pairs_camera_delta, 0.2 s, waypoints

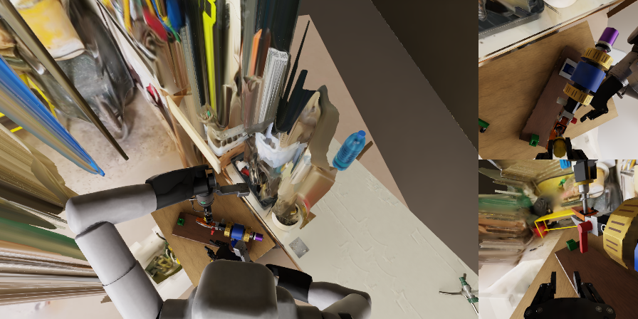R -120 354 1143, -85 -39 34, 51 -54 67, 28. L -118 217 1065, -3 58 81, 24 79 -56, 20. Camera 1202, 1 -47 -88

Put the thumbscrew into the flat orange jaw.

R: rotation rx=+0.0 ry=-0.1 rz=+0.1 grip=-1 | L: position x=+0 y=+4 z=+6 rotation rx=+0.1 ry=+0.0 rz=+0.0 grip=-20
